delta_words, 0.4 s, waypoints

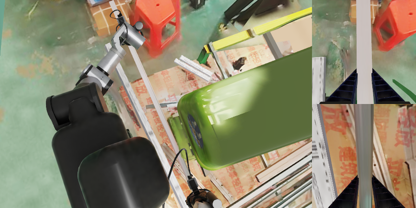R 200 1112 -237, -5 99 12, 92 0 39, 28. L -165 1112 608, -20 86 46, 92 0 39, 28. Camera 1157, 0 98 19, 100 0 0

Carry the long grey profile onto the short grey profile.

R left 35 up 21 away 37 ccw 2 close 28 L left 63 down 1 away 23 ccw 2 tipright 1 close 28
